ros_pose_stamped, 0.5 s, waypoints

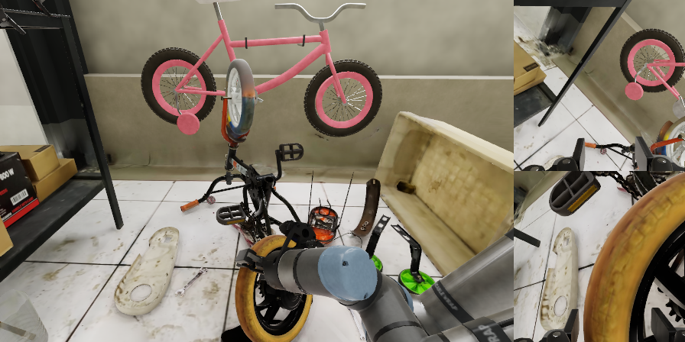R 331 -74 206, 67 39 -63, -14 -77 -63, 66. L 444 283 737, 84 4 -55, 38 -76 52, 48. Camera -127 -11 705, 88 -15 -45, -17 -99 0
right_pose: {position: {x: 0.3307, y: -0.0743, z: 0.2062}, orientation: {x: -0.883, y: 0.183, z: -0.321, w: 0.289}}
right_gripper: {position: 0.0662}
left_pose: {position: {x: 0.4439, y: 0.2827, z: 0.7366}, orientation: {x: 0.823, y: 0.310, z: 0.453, w: 0.148}}
left_gripper: {position: 0.0483}

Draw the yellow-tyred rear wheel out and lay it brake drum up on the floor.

right_pose: {position: {x: 0.3478, y: -0.0656, z: 0.1897}, orientation: {x: -0.883, y: 0.184, z: -0.321, w: 0.288}}
left_pose: {position: {x: 0.4442, y: 0.2828, z: 0.7363}, orientation: {x: 0.823, y: 0.310, z: 0.453, w: 0.148}}
left_gripper: {position: 0.0482}
